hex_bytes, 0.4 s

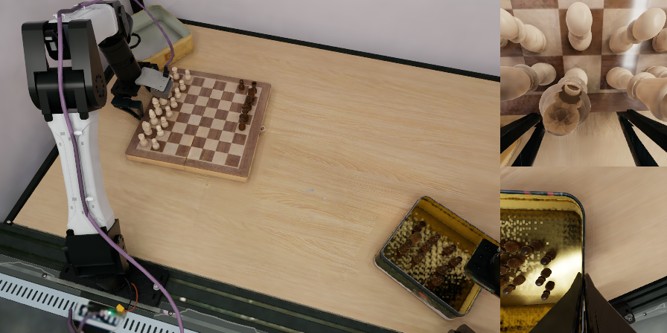R 423 679 171, 13 99 5, 74 -7 -67, 3. L -262 710 624, 17 98 -6, -22 -2 -98, 86. Camera 725, 0 85 52, 100 0 0

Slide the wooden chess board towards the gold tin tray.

64B6287B380B8096CAFB1A597E98817F5804831000
